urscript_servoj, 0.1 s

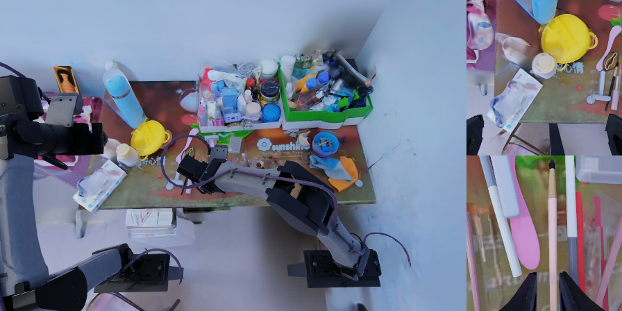R joints 60 131 91 -37 28 63, 301 56 14, 50 -7 -86, -11 -99 1, 16. L joints 13 74 90 -78 5 11, 276 361 309, 46 2 -89, 2 -100 -1, 90. Camera -23 13 854, 42 -1 -91, -2 -100 0
servoj([1.0510, 2.2844, 1.5811, -0.6474, 0.4845, 1.1024]) # right
rq_move(209) # right
servoj([0.2339, 1.2986, 1.5700, -1.3665, 0.0863, 0.1977]) # left
rq_move(0) # left

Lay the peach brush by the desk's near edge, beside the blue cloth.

servoj([1.0455, 2.2720, 1.6135, -0.6977, 0.4685, 1.1081]) # right
rq_move(212) # right
